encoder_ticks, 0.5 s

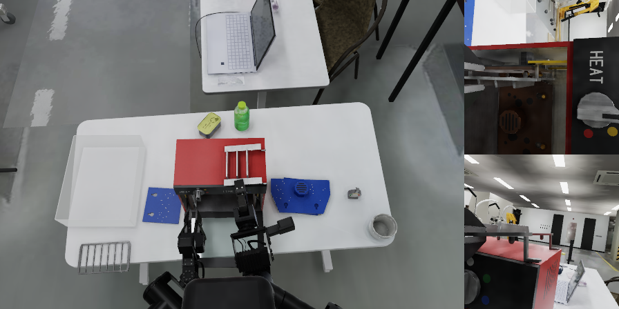R joints -2 -19 54 -120 -76 -45 -30, 461 -43 312, 99 12 -2, 0 -15 -99, 4. L joints 9 28 -41 -105 21 -5 42, 438 111 128, 98 -4 -17, -4 -100 1, 16. Camera 49 -25 1329, 45 0 -89, -5 -100 -2
2021,1829,2662,687,1186,1536,1707,4,2152,2363,1583,857,2285,1994,2529,16

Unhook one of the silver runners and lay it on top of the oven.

2019,1826,2665,687,1186,1534,1706,0,2123,2344,1582,881,2286,2011,2524,15
